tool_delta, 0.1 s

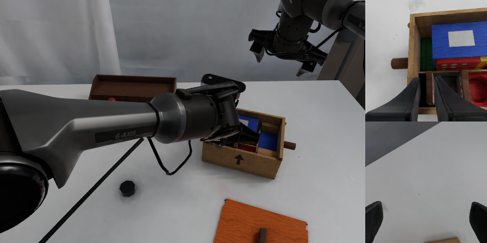R 232 303 540, 17 85 50, 86 12 -50, 91. L 74 389 399, 14 76 64, 94 10 -33, 15. Camera 485, -1 67 74, 100 1 0

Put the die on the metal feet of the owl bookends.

R500500500500500500499 L509452463499494500503
